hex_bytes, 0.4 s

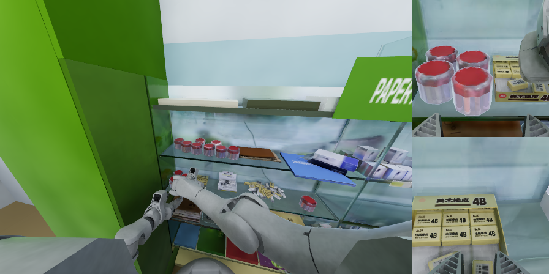R -29 618 660, 26 65 71, 95 -7 -29, 30. L -172 573 510, 18 42 89, 98 0 -19, 79. Base. Camera 675, 1 35 93, 100 -2 0

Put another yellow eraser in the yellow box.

87788D5718C894F7B0BE6800800800800800800589800800800
